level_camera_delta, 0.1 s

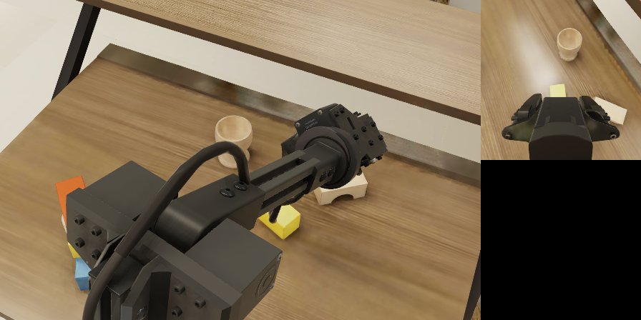R 54 510 407, -33 85 42, 80 1 61, 51. Camera 604, 0 76 65, 100 0 0

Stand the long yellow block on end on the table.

R496527498506491503500
